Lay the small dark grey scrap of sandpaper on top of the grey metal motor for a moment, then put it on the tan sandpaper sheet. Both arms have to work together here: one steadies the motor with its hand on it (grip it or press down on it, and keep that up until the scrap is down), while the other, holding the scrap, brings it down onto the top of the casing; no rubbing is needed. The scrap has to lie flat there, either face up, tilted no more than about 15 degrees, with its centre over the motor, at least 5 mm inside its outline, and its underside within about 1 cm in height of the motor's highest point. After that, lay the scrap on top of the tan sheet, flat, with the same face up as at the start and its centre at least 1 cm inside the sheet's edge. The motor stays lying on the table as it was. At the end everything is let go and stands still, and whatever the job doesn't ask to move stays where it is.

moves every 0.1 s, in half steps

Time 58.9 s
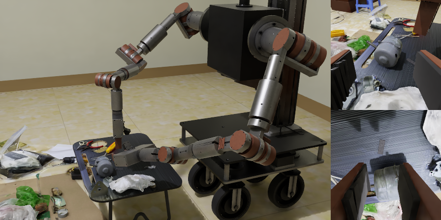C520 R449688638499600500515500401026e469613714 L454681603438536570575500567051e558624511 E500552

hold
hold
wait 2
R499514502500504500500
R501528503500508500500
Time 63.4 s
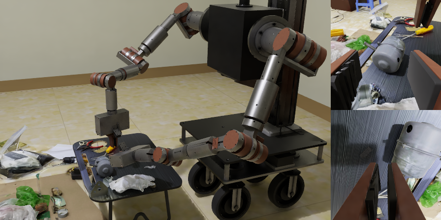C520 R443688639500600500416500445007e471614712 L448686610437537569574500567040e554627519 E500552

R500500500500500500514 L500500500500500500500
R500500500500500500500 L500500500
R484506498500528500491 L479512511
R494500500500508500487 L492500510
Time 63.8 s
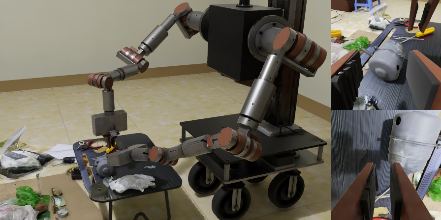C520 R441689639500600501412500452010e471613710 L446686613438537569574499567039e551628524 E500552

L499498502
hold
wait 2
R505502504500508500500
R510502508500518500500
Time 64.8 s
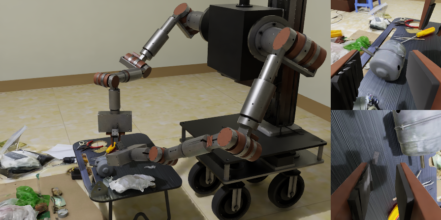C520 R447690643499600500400499500022e475622715 L446686613438537569574500567039e551628524 E500552

R527560524501546498500
R522594520501520498500
R516580513501512498500
R510558506500508500500
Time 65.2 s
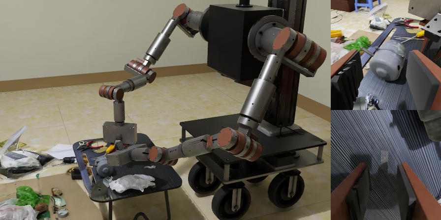C520 R451705647499600500402499518023e480629719 L446686613438537569574500567039e551628524 E500552

R506536502
R503522503
R500510500
hold
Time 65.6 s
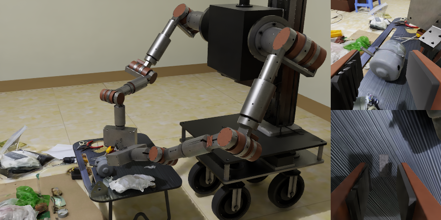C520 R450709647499600500402499519023e481630718 L446686613438537569574500567039e551628524 E500552

hold
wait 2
R499510502
R500520504
R500526504501502498500
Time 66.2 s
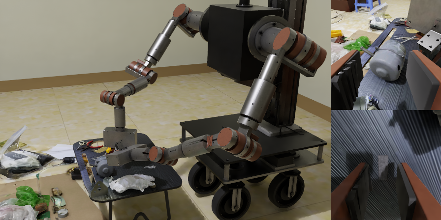C520 R450712647499600500402499520023e481630718 L446686613438537569574500567039e551628524 E500552

R500532504
R501522503
R500510500
R500510500
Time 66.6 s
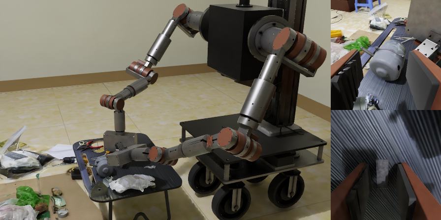C520 R450716648500600500402500520023e482630718 L446686613438537569574500567039e551628524 E500552

R502510501
R502504501
hold
hold
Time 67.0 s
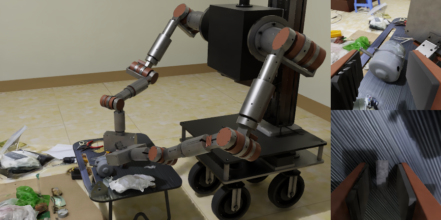C520 R450716648500600499402500521023e482630718 L445686614438537569574500567039e550628524 E500552

hold
R500502500500500500485
R500502500500500500485
hold
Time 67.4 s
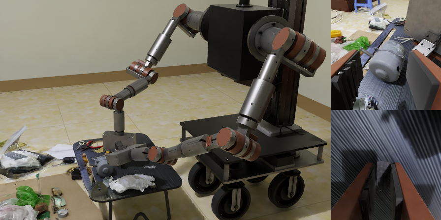C520 R449716648499600499402499521012e482630718 L445686614438537569574500567039e550628524 E500552

hold
hold
R502500501500500500505
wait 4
R500498500
R500492500
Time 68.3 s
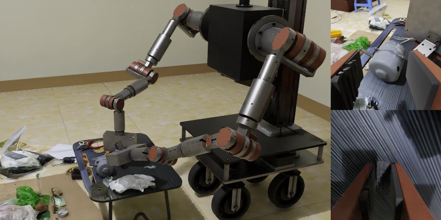C520 R450716648499600499402499521012e482630718 L445686614438537569574500567039e550628524 E500552

R500488500
R500484500
R500482500
R498482499
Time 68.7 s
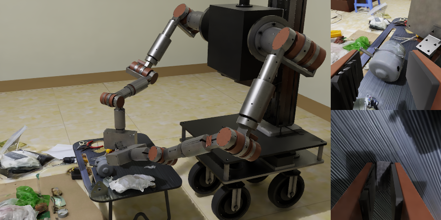C520 R451713648500600500402500521012e482630719 L446686614438537569574500567039e550628524 E500552

R498490499
hold
hold
hold
R500508500
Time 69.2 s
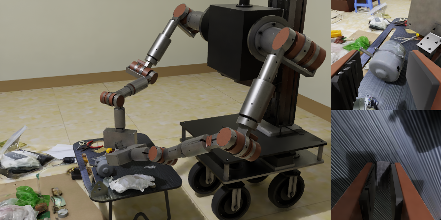C520 R451712648500600500402500521012e482630719 L446686614438537569574500567039e550628524 E500552

R500516500
R502516501
R500514500
R500512500
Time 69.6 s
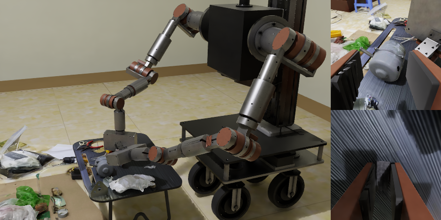C520 R450716649500600500402500521012e482630718 L446686614438537569574500567039e550628524 E500552

R502508501
R500504500500500500514
R500502500500500500507
hold
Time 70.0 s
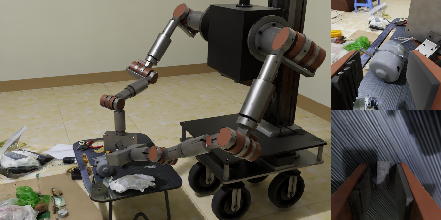C520 R450716649500600500402500521020e482630718 L446686614438537569574500567039e550628524 E500552

hold
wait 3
R500500500500502500500
R501502498498506499500
R500504500497508501500
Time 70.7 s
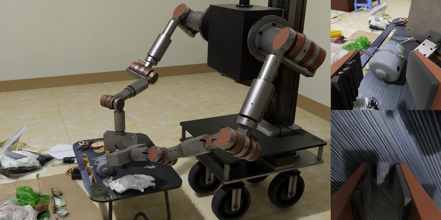C520 R450716648499600499403500524019e482630718 L446686614438537569574500567039e550628524 E500552

R499504502499508502500
hold
hold
hold
hold
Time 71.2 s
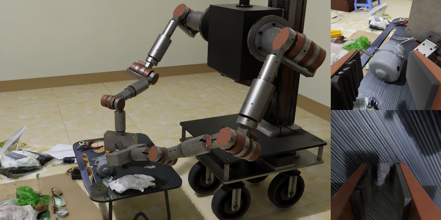C520 R450716648499600499403499526019e483631719 L446686614438537569574500567039e550628524 E500552

R500500500500500500489
R500500500500500500489
hold
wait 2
R500500500500500500506
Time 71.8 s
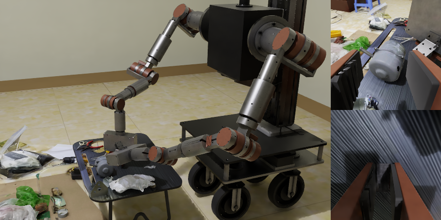C520 R450716648499600499403499526012e483631719 L446686614438537569574500567039e550628524 E500552

R500502500
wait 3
R500494500
R500488500
R500476500
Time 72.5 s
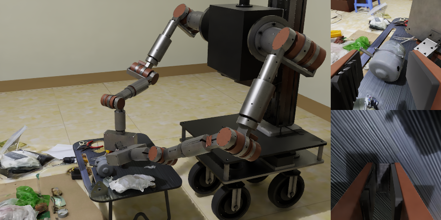C520 R450715648499600499403499526012e483631719 L446686614438537569574500567039e550628524 E500552

R500464500
R498448499500492500500 Le509512506
R494434498500486500500 Le510512506
R487426495499478502500
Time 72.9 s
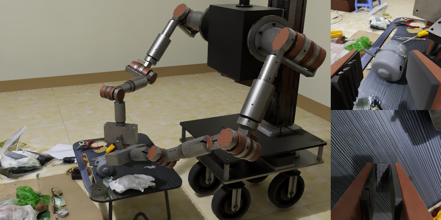C520 R451703648500600499402500518012e480630720 L445686613438537569574501567039e551628524 E500552

R485422494499470502500
R474430485500462500500 L498502499
R459438473500454500500 L497502501
R448464462499452502500 L486506514499498502500
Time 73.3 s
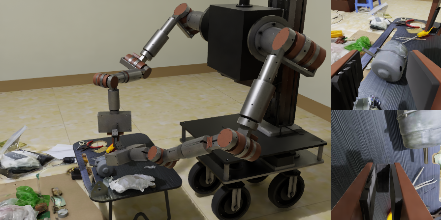C520 R446691646500600499400500491011e474623718 L445686613438537569574500567039e551629524 E500552

R438488454499452502500 L475510525
R448498462502470501500 L468512537502498501493
R460504469502488501500 L464516542502498501493
R473508476 L472510532
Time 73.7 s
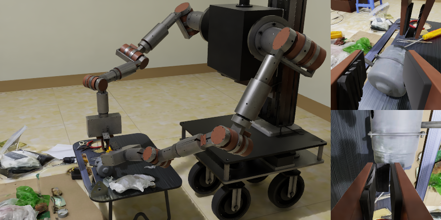C520 R435691638500600500406500466011e471608706 L439690620436536568573501568032e547631535 E500552

R481506482 L482506523
R489502489 L491502512e501510524
R500496496 L499500504e506512511
Re501506503
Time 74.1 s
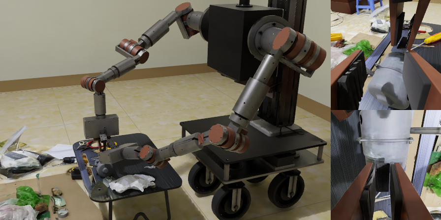C520 R432692635500600500406500466011e472599699 L436689622436535568573501568032e546631540 E500552

hold
hold
hold
hold
